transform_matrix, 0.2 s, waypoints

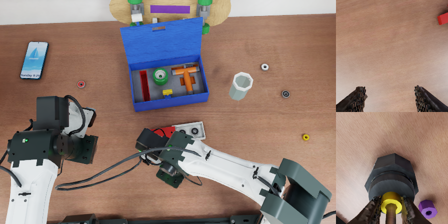R 162 4 67, 0 0 -100, 84 -54 0, 18. L 218 243 171, 24 -7 -97, -24 -97 1, 49. Camera 23 20 891, 37 0 -93, -3 -100 -1
right matrix: 0.540 0.842 0.003 0.162 0.842 -0.540 0.003 0.004 0.004 0.001 -1.000 0.067; gripper: 0.018
left matrix: 0.939 -0.243 0.244 0.218 -0.234 -0.970 -0.067 0.243 0.253 0.006 -0.968 0.171; gripper: 0.049

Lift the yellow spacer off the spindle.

right matrix: 0.538 0.843 -0.003 0.167 0.843 -0.538 0.003 0.014 0.001 -0.004 -1.000 0.077; gripper: 0.000
left matrix: 0.938 -0.244 0.247 0.218 -0.235 -0.970 -0.065 0.243 0.255 0.003 -0.967 0.171; gripper: 0.047
